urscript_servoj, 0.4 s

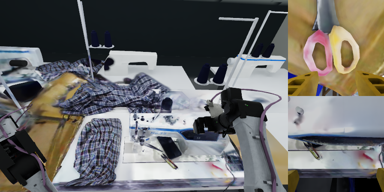R joints -12 76 97 -84 -7 -11, 270 -287 303, 46 3 -89, 2 -100 -2, 94. L joints 50 122 107 -74 1 12, 271 564 98, 2 1 -100, 61 -79 1, 45. Camera -140 36 787, 80 -6 -60, -4 -100 4
servoj([-0.2150, 1.3285, 1.6884, -1.4646, -0.1224, -0.1990]) # right
rq_move(0) # right
servoj([0.8645, 2.1228, 1.8615, -1.2879, 0.0126, 0.2122]) # left
rq_move(135) # left

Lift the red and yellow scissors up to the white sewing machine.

servoj([0.8696, 2.1314, 1.8731, -1.3233, 0.0085, 0.2028]) # left
